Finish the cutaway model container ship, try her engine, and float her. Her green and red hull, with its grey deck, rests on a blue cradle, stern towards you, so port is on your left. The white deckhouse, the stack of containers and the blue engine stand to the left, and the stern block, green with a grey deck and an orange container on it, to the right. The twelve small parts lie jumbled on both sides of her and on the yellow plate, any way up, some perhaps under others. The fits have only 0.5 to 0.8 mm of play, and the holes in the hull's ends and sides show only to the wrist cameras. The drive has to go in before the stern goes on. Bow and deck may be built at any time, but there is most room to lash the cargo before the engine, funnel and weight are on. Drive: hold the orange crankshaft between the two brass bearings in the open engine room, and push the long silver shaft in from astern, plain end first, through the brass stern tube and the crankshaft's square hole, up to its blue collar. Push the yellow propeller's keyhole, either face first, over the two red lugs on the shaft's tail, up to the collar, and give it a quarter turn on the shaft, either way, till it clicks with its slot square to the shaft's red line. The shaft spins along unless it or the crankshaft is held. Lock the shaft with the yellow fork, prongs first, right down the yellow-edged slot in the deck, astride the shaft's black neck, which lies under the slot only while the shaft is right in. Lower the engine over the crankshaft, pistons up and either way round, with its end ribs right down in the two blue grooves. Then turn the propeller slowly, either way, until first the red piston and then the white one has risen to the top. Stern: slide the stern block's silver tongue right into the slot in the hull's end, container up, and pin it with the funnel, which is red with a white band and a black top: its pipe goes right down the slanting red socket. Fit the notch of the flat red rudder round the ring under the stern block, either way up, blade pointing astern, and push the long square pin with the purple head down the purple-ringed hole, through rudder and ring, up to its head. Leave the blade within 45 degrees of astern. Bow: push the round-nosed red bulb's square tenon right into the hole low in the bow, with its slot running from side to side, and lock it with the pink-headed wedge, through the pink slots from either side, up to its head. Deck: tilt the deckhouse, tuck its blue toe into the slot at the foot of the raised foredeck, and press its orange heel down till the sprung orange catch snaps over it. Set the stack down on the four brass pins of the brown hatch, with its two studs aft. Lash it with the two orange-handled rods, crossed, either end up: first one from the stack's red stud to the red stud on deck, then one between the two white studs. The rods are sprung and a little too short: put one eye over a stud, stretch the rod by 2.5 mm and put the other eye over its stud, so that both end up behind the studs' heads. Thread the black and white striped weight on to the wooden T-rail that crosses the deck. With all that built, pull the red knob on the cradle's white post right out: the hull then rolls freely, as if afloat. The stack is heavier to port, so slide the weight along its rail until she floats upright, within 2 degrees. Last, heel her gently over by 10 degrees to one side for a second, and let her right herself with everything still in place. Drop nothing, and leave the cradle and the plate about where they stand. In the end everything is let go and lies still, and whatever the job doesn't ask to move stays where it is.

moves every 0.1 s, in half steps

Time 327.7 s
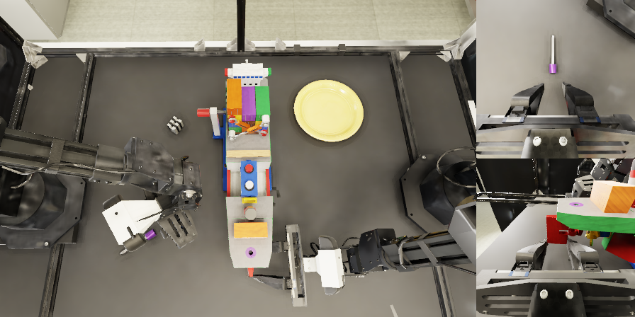C571 R504656246401509494494495600035 L455658267456587476445495583033

R500502506
R500500506
R498500507
R498500507
R498500504
